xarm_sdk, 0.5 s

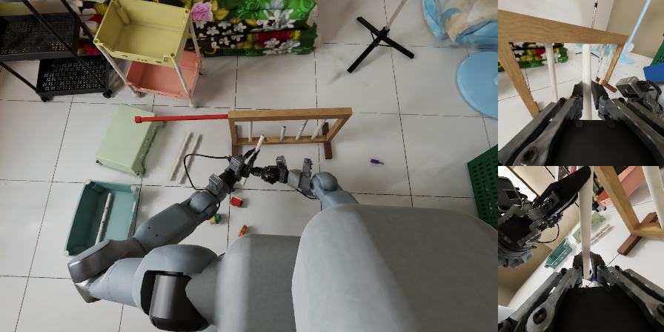R 359 126 149, 18 97 -17, 72 -25 -65, 14. L 417 104 226, 78 -59 -21, -57 -81 14, 15. Camera 75 114 1201, 28 1 -96, 6 -100 0
right.set_servo_cartesian([359.5, 126.3, 149.2, -105.0, -47.7, 0.9])
right.set_gripper_position(120)
left.set_servo_cartesian([417.3, 103.5, 226.5, 147.4, -75.3, -3.3])
left.set_gripper_position(125)

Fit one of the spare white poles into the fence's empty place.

right.set_servo_cartesian([359.5, 126.3, 149.3, -105.0, -47.6, 1.0])
right.set_gripper_position(0)
left.set_servo_cartesian([417.4, 103.7, 226.2, 145.9, -75.8, -1.9])
left.set_gripper_position(281)
